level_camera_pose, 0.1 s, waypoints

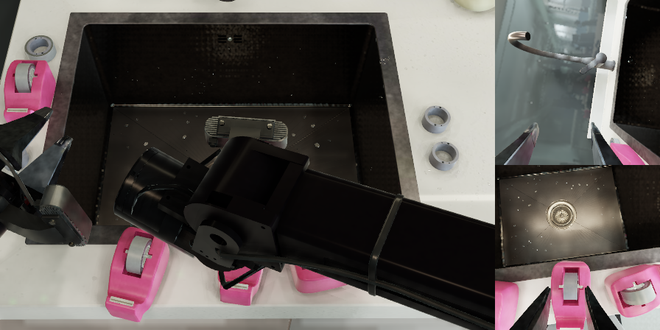R 0 583 281, 7 86 50, 99 -2 -12, 34. L -206 528 353, 49 -2 87, 14 99 -6, 50. Camera 686, 1 86 51, 100 -1 0
R500646320507586550599498488034 L449632338549498587514599494050

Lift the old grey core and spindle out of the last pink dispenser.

R500649320509587548599498486034 L450629338551494586514599499050
